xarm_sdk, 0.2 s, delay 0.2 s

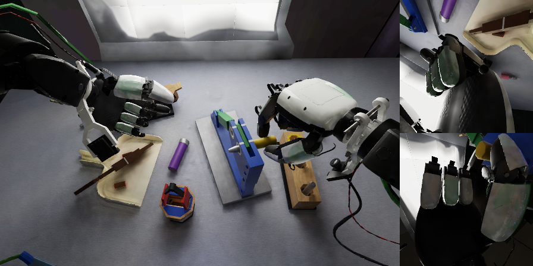R 397 -78 130, -10 86 -50, -95 -24 -22, 16, tips 47 92 68, 47 51 70, 23 73 8, 36 71 -7, 49 71 -22. L 486 108 140, 39 -91 -13, 29 26 -92, 38, tips 27 -105 77, 27 -40 80, 18 -73 13, 35 -70 1, 50 -70 -13. Camera 166 30 500, 57 2 -82, -2 -100 -4
right.set_servo_cartesian([397.5, -78.0, 130.2, -156.1, 57.1, -55.6])
right.set_gripper_position(138)
right.move_thumb(47.5, 92.1, 67.5)
right.move_index(47.3, 51.1, 70.4)
right.move_middle(23.2, 72.7, 8.4)
right.move_ring(36.3, 71.4, -7.3)
right.move_little(49.0, 71.2, -21.7)
left.set_servo_cartesian([486.1, 107.8, 140.5, -98.3, 21.7, -159.7])
left.set_gripper_position(341)
left.move_thumb(26.8, -105.3, 76.7)
left.move_index(27.3, -39.5, 80.0)
left.move_middle(17.8, -73.2, 12.6)
left.move_ring(34.7, -70.1, 1.2)
left.move_little(50.4, -70.4, -13.2)

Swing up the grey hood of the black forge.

right.set_servo_cartesian([397.3, -77.9, 130.1, -156.1, 57.0, -55.5])
right.set_gripper_position(0)
right.move_thumb(47.5, 92.7, 67.7)
right.move_index(47.3, 50.5, 70.6)
left.set_servo_cartesian([482.3, 116.6, 140.3, -100.3, 31.2, -167.9])
left.set_gripper_position(397)
left.move_thumb(26.9, -104.8, 76.6)
left.move_index(27.3, -40.0, 79.8)
